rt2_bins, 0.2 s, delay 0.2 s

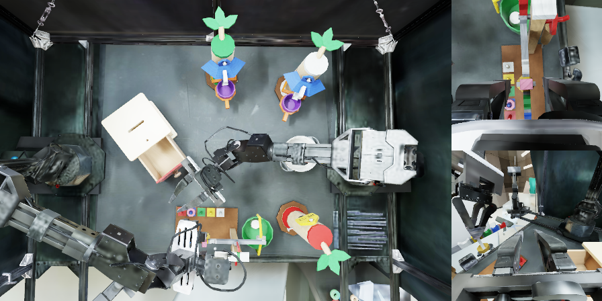R -103 104 191, -64 77 0, 77 64 -1, 24. L -200 31 205, -6 -44 -90, -100 8 2, 36. Camera 2 -3 852, 6 -3 -100, 0 -100 3

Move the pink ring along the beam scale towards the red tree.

0 128 128 128 128 128 128 167 130 136 144 128 128 128 123
